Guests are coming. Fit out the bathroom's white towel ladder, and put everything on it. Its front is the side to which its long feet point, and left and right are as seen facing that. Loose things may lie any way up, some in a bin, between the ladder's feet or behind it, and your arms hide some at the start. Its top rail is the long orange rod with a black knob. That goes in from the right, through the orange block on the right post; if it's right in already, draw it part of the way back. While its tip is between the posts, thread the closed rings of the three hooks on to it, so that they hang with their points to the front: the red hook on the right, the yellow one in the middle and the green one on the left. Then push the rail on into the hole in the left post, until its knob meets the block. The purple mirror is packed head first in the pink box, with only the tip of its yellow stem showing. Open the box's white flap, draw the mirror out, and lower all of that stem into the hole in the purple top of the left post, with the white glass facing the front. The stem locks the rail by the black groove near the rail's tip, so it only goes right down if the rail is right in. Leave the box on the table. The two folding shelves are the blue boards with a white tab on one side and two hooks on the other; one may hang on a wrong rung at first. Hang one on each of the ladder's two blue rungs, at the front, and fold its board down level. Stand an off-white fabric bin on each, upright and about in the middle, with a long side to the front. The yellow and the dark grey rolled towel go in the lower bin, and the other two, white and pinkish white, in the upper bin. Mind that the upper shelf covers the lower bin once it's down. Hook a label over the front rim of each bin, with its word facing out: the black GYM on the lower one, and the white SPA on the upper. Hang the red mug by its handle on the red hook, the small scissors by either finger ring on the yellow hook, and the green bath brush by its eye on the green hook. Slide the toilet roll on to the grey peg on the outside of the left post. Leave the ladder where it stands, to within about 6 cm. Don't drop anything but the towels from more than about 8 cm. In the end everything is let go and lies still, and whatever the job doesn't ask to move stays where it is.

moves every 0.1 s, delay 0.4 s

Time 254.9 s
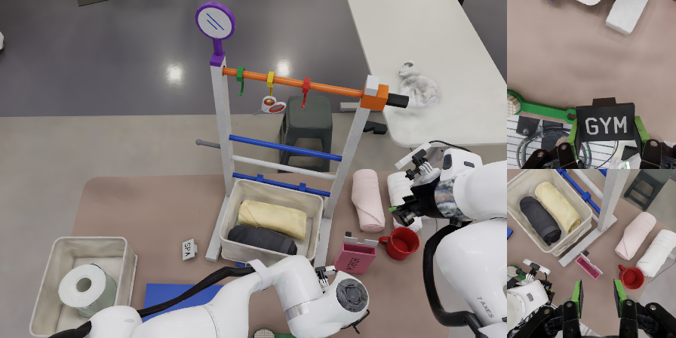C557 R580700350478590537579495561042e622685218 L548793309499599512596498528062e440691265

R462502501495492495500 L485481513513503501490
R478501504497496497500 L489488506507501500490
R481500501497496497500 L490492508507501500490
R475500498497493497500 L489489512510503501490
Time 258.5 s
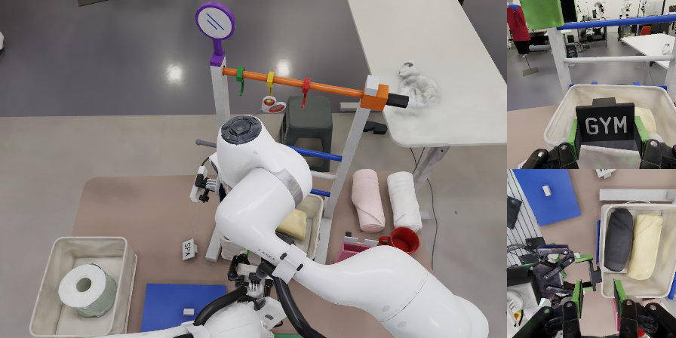C557 R495714347500600500517500599042e576684271 L503742345512518598599497488062e396674246

L492494504504502500490
L495495503503501500490
L495494503503501500490
L494495503504501500490
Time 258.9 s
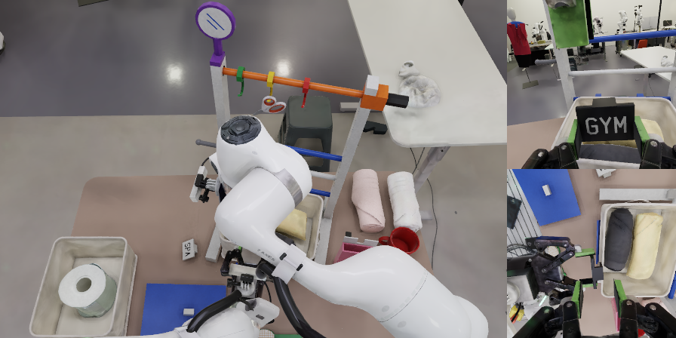C557 R496714347500600500517500599042e576684271 L500738347514509599599498486062e392674245

L494495503504501500490
L496497502
L498499502
hold
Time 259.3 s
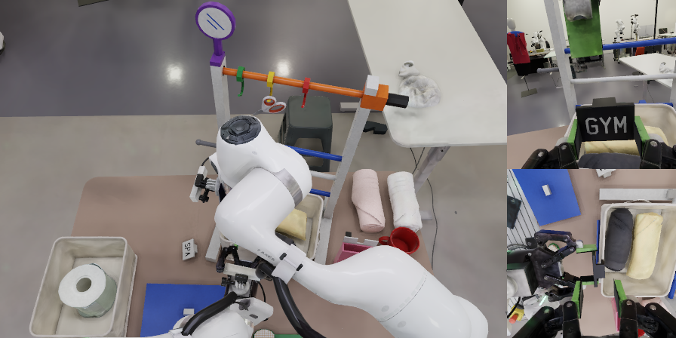C557 R496714347500600500517500599042e576684271 L497735348517503599599500483062e390674244

hold
hold
R500514501
R500525502499500501500
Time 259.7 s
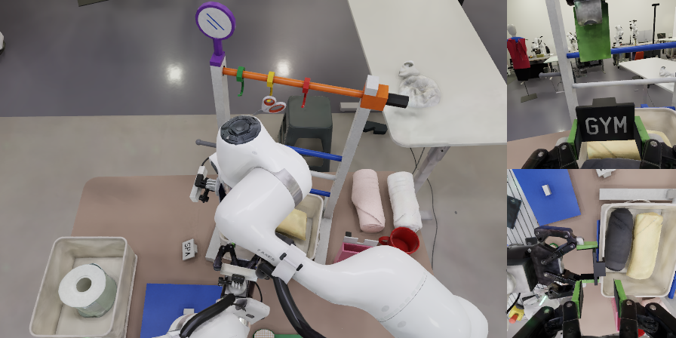C557 R496714347500600500517500599042e576684270 L496734349518500598598501482062e389674244

R500522502
R501515500
R501512499
R500515500
R500512500
R501508499
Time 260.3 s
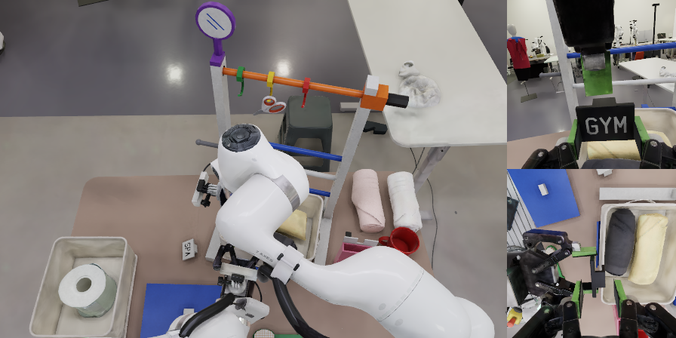C557 R496722348500600499517501598042e578683269 L496734349518500598598500482062e389674244

R500508499
R500506500
R500505500
R500506500
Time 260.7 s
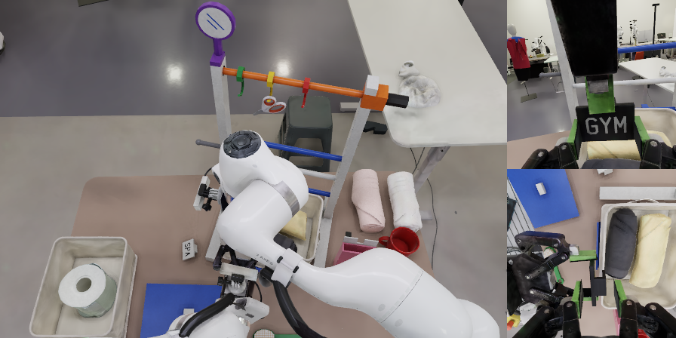C557 R496727348500600499517501599042e579682268 L496734349518501598598500482062e389674244

R500507499
R500507499
R501504499
hold
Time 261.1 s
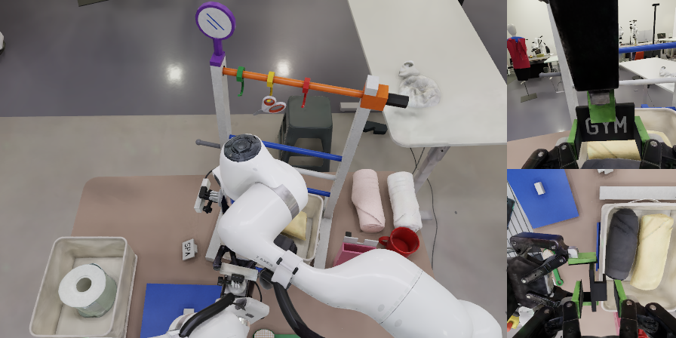C557 R496730348500600499517501599042e580682268 L496734349518501598598500482062e389674244

R500500500500500501460
R500500500500500501460
R500500499500500501461
R500500499500500500471
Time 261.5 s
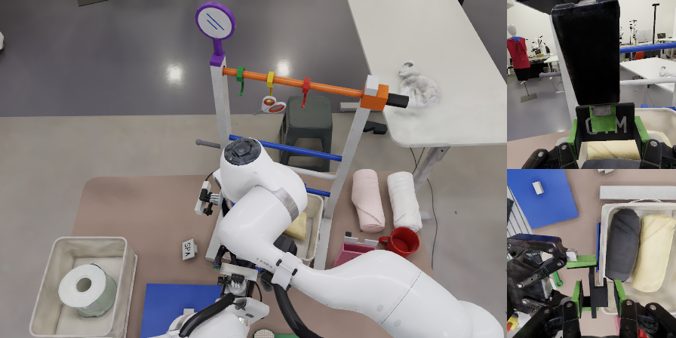C557 R496732348500600499517501599042e580681267 L496734349518501598598500482062e389674244

R500500499500500500479
R500500500500500500479
R500500500500500500479
hold
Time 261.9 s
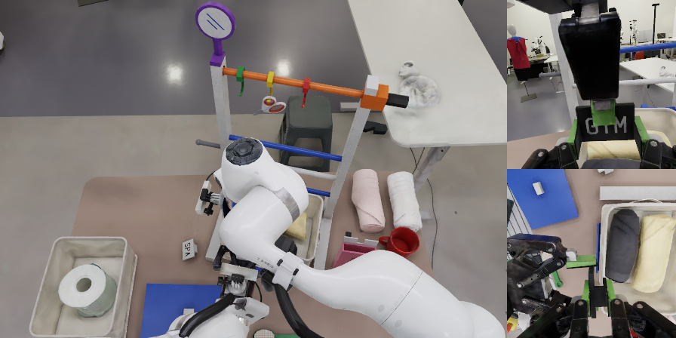C557 R496732348500600499517501598021e581681267 L496734349518501598598500482062e389674244

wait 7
L500500500500500500521
L500499500500500500521
L500500500500500500521
L501500499500500500514
L501500499500500500506
hold
